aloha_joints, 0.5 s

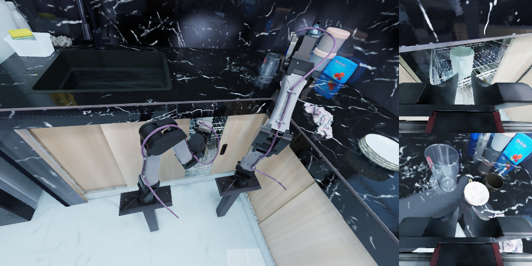R joints -36 77 117 -61 0 -11, 257 -423 97, 76 -54 -36, -52 -84 18, 34. L joints -68 100 28 87 -43 10, 262 -87 -186, 90 -39 18, -40 -92 1, 33. Camera -331 150 416, 65 -24 -72, -22 -97 11
[-1.182, 1.745, 0.481, 1.517, -0.758, 0.167, 0.38, -0.625, 1.336, 2.035, -1.070, -0.003, -0.197, 0.39]

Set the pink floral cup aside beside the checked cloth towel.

[-1.220, 1.685, 0.441, 1.478, -0.806, 0.177, 0.39, -0.625, 1.336, 2.035, -1.070, -0.003, -0.197, 0.39]
